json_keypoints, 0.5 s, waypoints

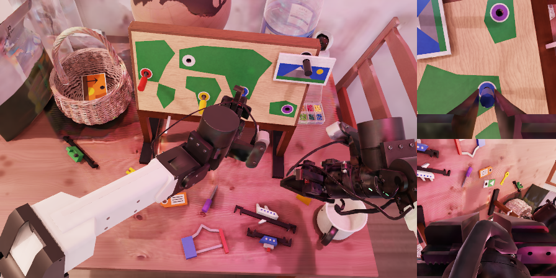R 259 -163 264, 26 64 -72, -11 76 64, 20. L 449 -87 257, 85 -43 -30, -24 19 -95, 17. Camera 0 4 849, 52 -3 -85, -1 -100 3
{"right": {"points": [227.8, -239.8, 350.9, 261.0, -177.9, 251.6, 256.8, -147.7, 276.9]}, "left": {"points": [346.3, -35.8, 292.9, 444.2, -83.8, 239.5, 452.9, -91.0, 274.8]}}

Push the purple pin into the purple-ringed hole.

{"right": {"points": [227.9, -239.8, 350.9, 261.1, -178.5, 251.0, 256.8, -147.1, 277.4]}, "left": {"points": [347.7, -34.4, 293.1, 444.2, -81.0, 233.5, 456.0, -90.7, 281.5]}}
